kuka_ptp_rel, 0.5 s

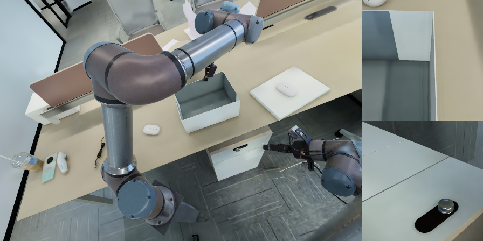R joints 79 -56 129 -149 -40 -46, 463 -38 210, 0 78 -62, -48 54 69, 87. L joints 78 -56 69 -77 -73 30, 629 365 412, -35 36 -87, 72 70 0, 81. Camera 88 -1 1012, 35 45 -82, 49 -84 -25

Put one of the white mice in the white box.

R: PTP_REL {A1 1.01, A2 2.26, A3 0.42, A4 -1.08, A5 1.01, A6 -0.83}
L: GRIP(81.6)
